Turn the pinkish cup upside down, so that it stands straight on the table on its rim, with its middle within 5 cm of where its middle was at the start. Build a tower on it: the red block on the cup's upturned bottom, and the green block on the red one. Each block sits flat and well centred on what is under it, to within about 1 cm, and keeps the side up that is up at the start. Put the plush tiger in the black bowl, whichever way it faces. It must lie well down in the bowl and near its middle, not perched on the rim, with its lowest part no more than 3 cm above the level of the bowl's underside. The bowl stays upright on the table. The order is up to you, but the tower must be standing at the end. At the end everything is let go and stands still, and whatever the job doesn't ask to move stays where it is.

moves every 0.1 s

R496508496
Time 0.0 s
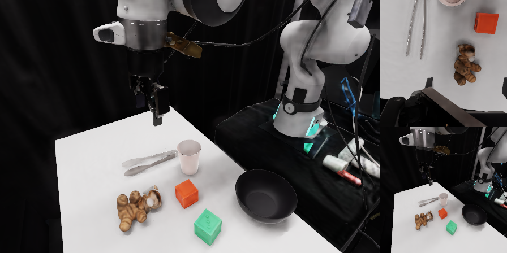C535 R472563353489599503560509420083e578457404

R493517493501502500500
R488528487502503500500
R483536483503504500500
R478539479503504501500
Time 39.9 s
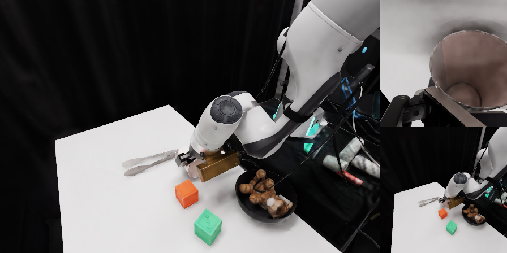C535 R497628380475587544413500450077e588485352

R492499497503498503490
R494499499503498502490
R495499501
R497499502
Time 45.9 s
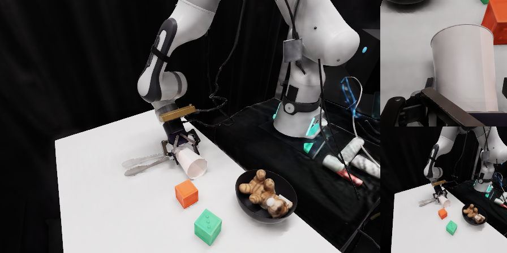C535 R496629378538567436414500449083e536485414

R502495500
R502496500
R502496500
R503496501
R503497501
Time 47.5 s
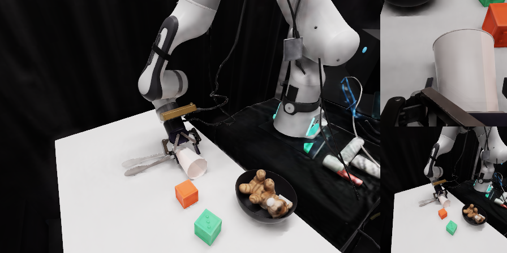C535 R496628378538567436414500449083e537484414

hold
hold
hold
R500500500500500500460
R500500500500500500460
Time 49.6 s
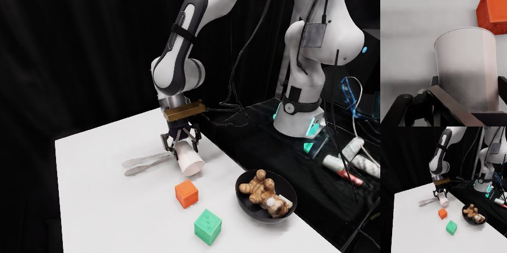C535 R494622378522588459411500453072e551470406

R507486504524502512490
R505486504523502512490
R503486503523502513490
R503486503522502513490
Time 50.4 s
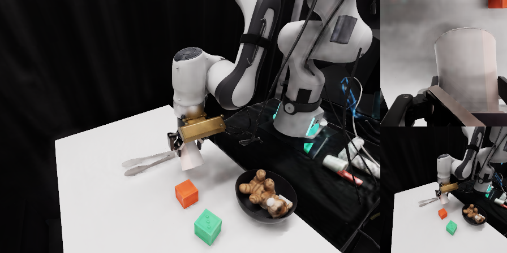C535 R496617379495599510409500458072e568463395

R499498501523502511490
R497501502524503511490
R493504505526503511490
R488506506527502512490
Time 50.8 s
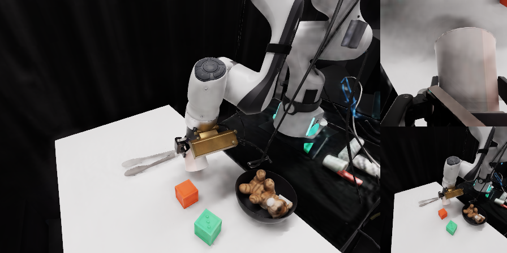C535 R500617378488595528408499461072e573463388

R482505506529502512490
R478504505529502513490
R476504504530501514490
R475503503530500515490
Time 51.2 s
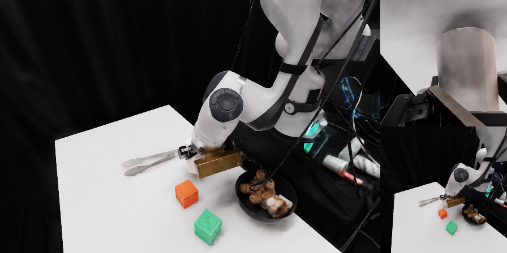C535 R502619379481583553406501465072e576470373

R476504503524499512490
R476504502518499510490
R477504502513499508490
R479502503510499506490
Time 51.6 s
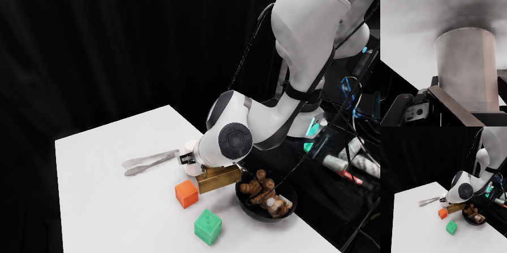C535 R500623379476572565406500465072e578478362

R482502501509499505490
R485500499507499504490
R486498497506499504490
R487498497505499504490
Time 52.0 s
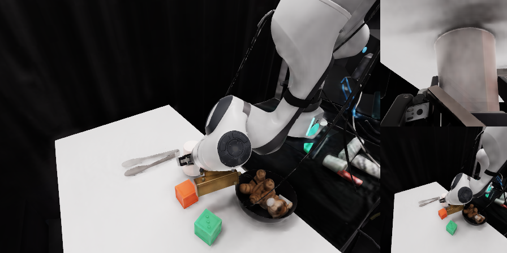C535 R499624380475570567406500465072e578480360

R488498497505499503490
R488498498504499503490
R488498498504499503490
R489498498504499503490
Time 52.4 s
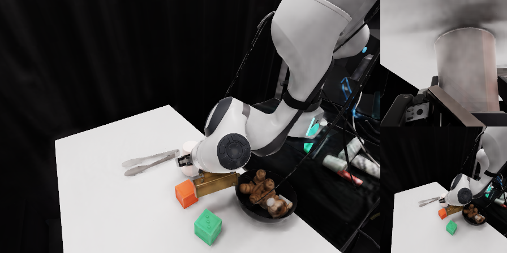C535 R498624380475569568406500465072e578481359

R491497499503499502490
R494497499
R497497501
R499497502
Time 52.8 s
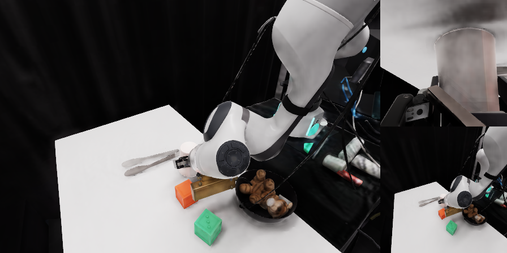C535 R496624379473566570407499464072e578483357

R500497502
R501497502
R501498501
R502499500
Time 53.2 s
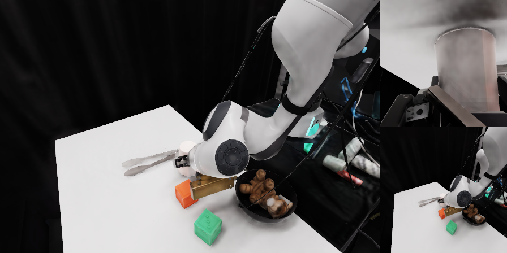C535 R495623379472566570407499464072e578483357

R503499500
R503499500
R503499501
R503499501
R503499501
R503499501500500500514
R503499500499500500512
R502499500499500500512
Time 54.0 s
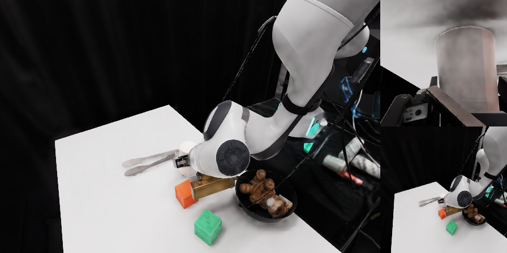C535 R495623380472566570407499464079e579483357

R501499499499500500509
hold
hold
hold
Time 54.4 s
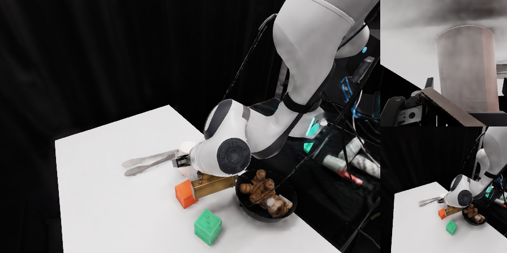C535 R496623379472566570407499464083e579482358

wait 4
R504494495
R508487489
R512477481
R515468476
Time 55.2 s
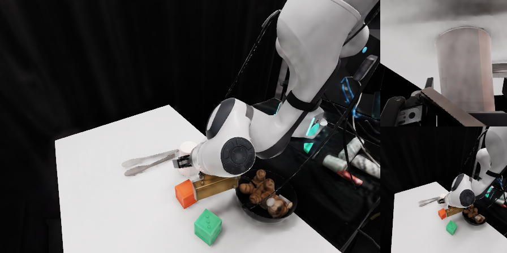C535 R497620376472567569407498463083e580480359

R513465470496500497500
R511467466492499495500
R505478468486498491500
R501487473482496487500
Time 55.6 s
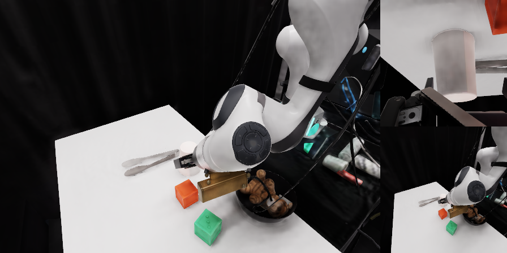C535 R498612366471573562408497461083e582473366

R499497477479495485500
R498504478477495483500
R498506477476495483500
R498506474476495484500
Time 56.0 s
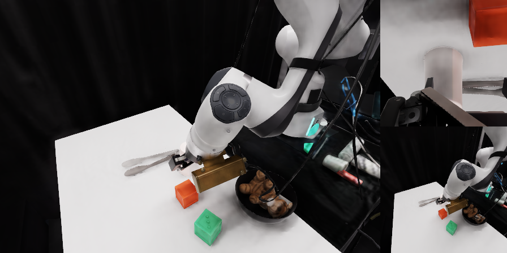C535 R496612360478588543410500456083e578468375

R498505472476495485500
R498504472477494486500
R500503478483495489500
R500503481485496490500
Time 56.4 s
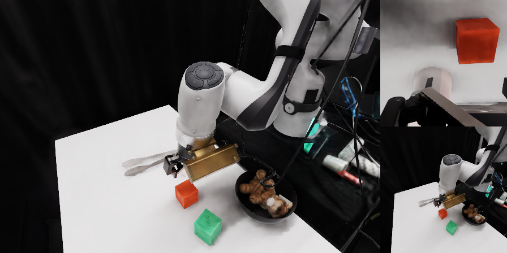C535 R494613354487597523413500451083e573466381

R501503482487497491500
R501504482487497491500
R499503483488497492500
R499502486491497494500
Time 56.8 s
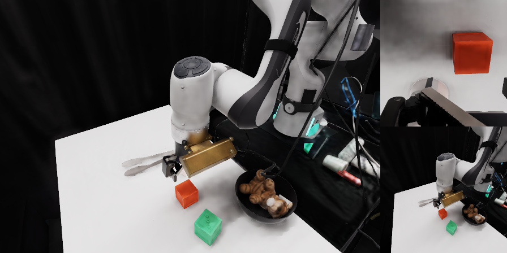C535 R494614351493599511414500449083e570466384

R497502486491497494500
R497502484491497494500
R496502482490497493500
R496502485492498495500
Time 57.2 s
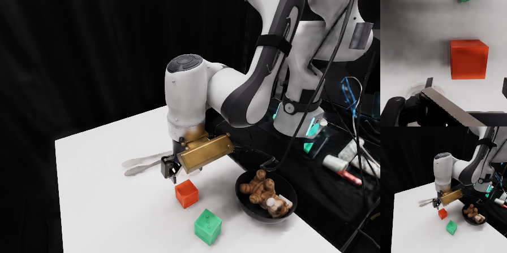C535 R494614349497600504415500447083e568466385

R496502488494499496500
R498503489496499497500
R499503489497500497500
R499503489497500497500
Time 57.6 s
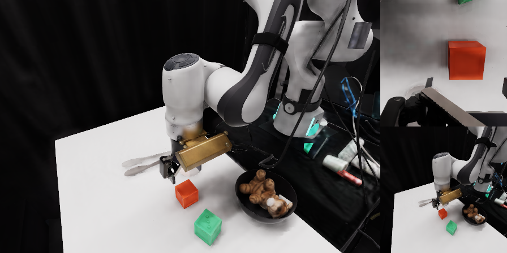C535 R494614348497600503416499446083e568466386

R499503489497500497500
R499503492498500498500
R499504496
R499505499
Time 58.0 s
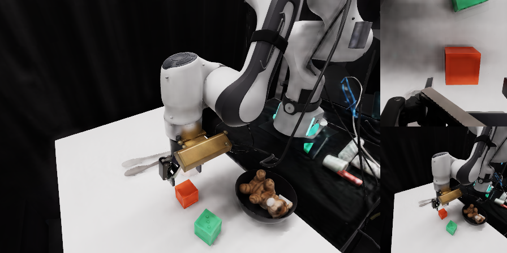C535 R494613346499600500416499446083e567466386

R499505500
R499505500
R499504500
R499502500
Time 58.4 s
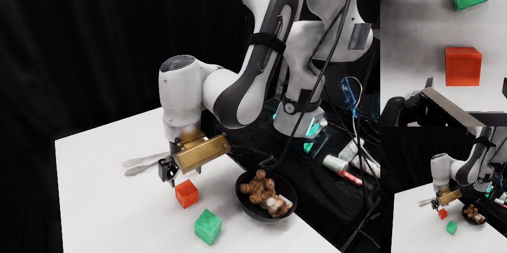C535 R493615346500600500416500446083e567467385

hold
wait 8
R500508500
R500518499
R500527499
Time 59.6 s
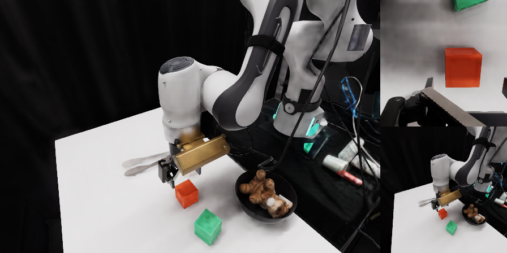C535 R494616346500600500415500447083e566468384

R499532498
R497533499
R495529498
R494522498
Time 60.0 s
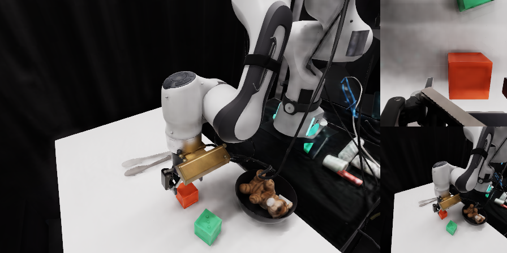C535 R495624346501600501415501447083e563472381

R494517498
R495514498
R497513498
R497513499
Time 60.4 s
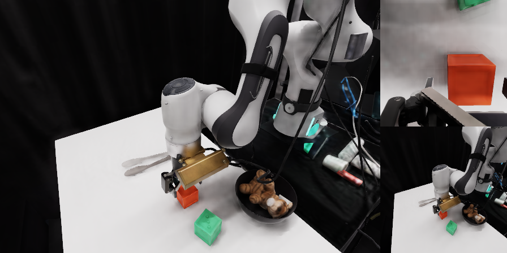C535 R494627346501600501415501447083e561474380

R498514499
R497513499
R497511499
R496508499
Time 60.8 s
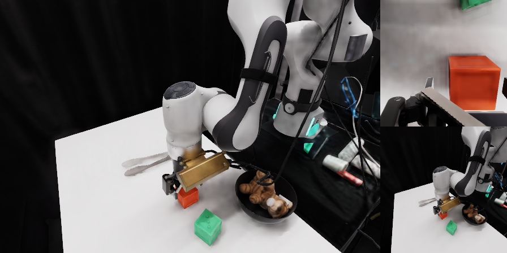C535 R495629346501600501415501447083e560475379

R496506498
R496505498
R497505498
R497505499
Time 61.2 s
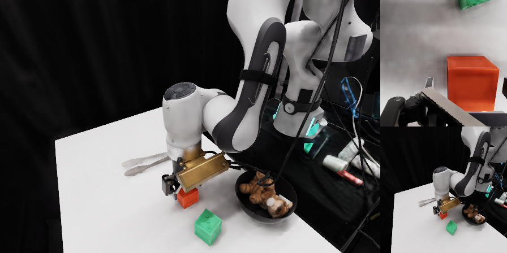C535 R494629346500600500416500447083e559475379

R498504500
R499503500
hold
hold
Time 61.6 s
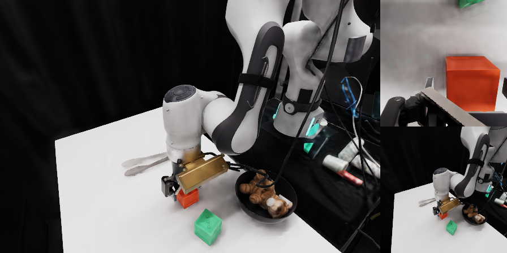C535 R494631346499600500416500446083e559476378

hold
hold
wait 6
R501499500500500500460
R501499500500500500460
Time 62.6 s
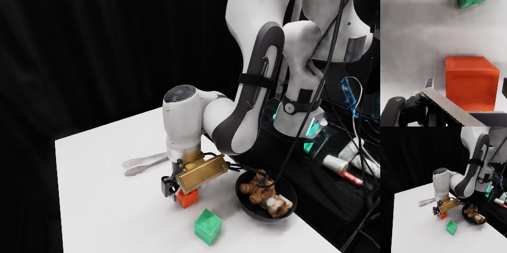C535 R494631346499600500416500446075e559476378

R501499500500500500460
R501499500500500500460
R501499500500500500460
R501499500500500499460
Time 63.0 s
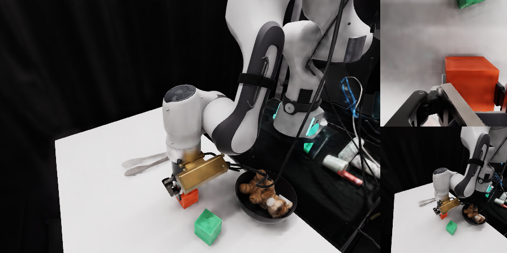C535 R493631345499600500416499446048e559476378

R501499500500500499460
R501499500500500499460
hold
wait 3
R503490502
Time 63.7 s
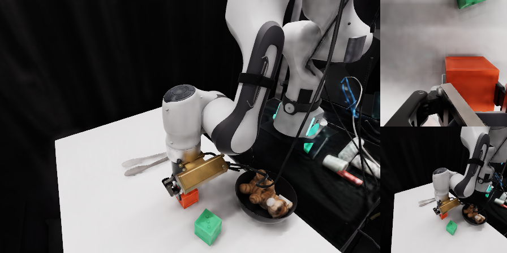C535 R494631345500600500416500446048e559476378

R505480504
R504467505
R503455507
R504448510500499501490
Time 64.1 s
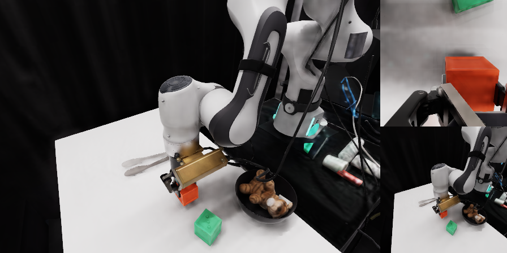C535 R493624345501600499415500447048e561472381

R505446512501498502490
R507447515502497502490
R508449517502497502490
R508454523503496502490
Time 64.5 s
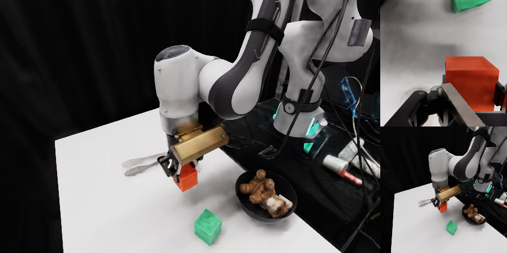C535 R493610346502600498417500444048e568465388

R508457529503495502490
R507465537503493502490
R507472543502491502490
R507481549502489502490
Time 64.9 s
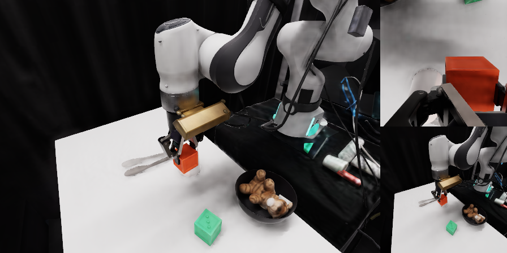C535 R494598355502600498421500438048e575459398

R506487553502488502490
R506492554502487502490
R506494550501487502490
R505495538501490502490
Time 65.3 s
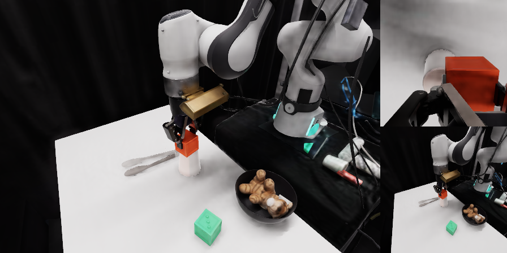C535 R495596369502600499429501429048e578457404

R504500531501492503490
R503504525501493503490
R502507522502494503490
R500508520502495503490
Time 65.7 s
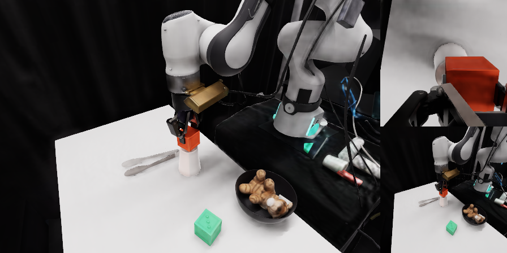C535 R496597375503600499434501425048e579456407

R499505515502496504490
R498506512501497504490
R498508509502498504490
R498510508502498503490
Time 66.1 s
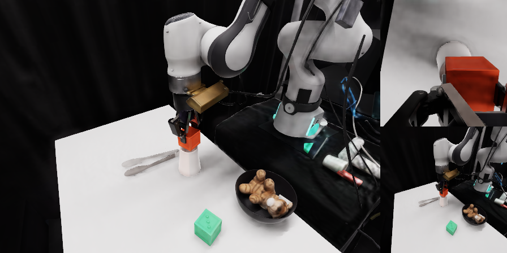C535 R497599377502600498435500424048e578456407

R497511508502499503490
R496513507502499503490
R495513507502499503490
R495511506502499503490
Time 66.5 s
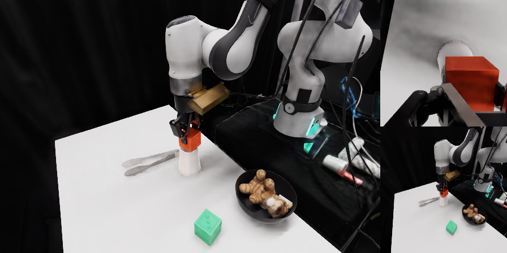C535 R497600377502600499436500423048e578456407

R495509506
R495507505
R495506505
R495506505
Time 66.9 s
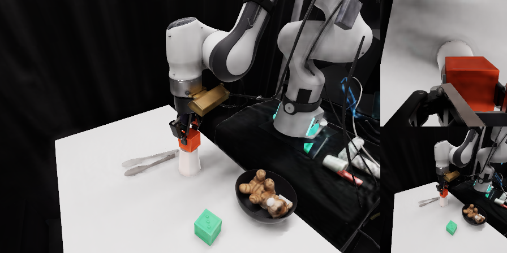C535 R496601377501600499436500423048e577457406

R496506505
R497504504
R498502503
hold
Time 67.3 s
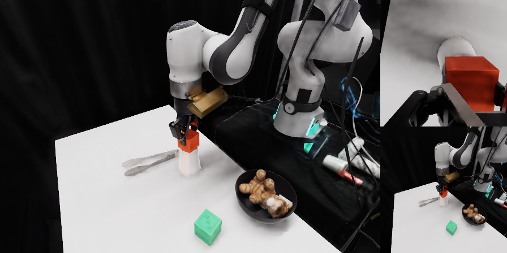C535 R496603379500600500436500423048e576457405

hold
R500498499
R501498498
R501498498
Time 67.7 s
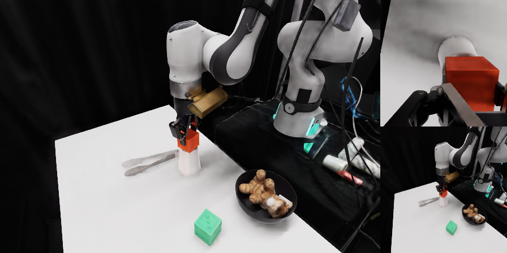C535 R496603379500600500437500423048e576457405

R501498498
hold
hold
hold
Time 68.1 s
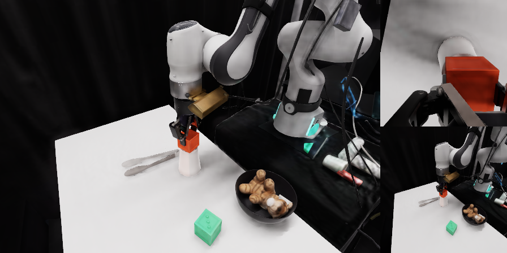C535 R496603379499600501437500423048e576457405

hold
R500498500499501500535
R500499500499501500535
R500498500499500500535
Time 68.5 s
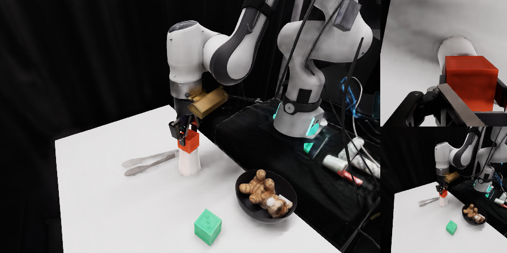C535 R496603379499600501436500423062e576457405

R500499499499500500529
R500499499499500500515
hold
hold
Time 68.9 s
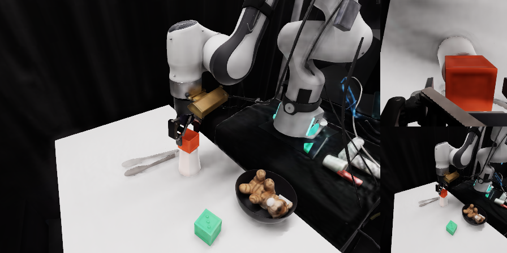C535 R495603379499600500436500423083e576457405

hold
hold
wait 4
R504490501
R506481502
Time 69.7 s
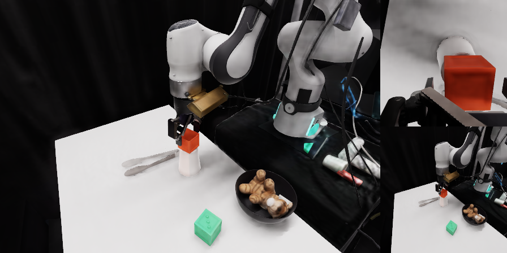C535 R495602378499600500436499423083e577457406

R506468501
R507458502
R509465492
R509475481
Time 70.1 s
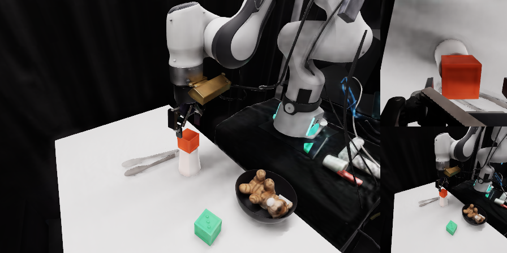C535 R496592376499600497436497423083e583455411

R510494471503501500500
R511510464504500499500
R510520461505500499500
R507525460505500499500
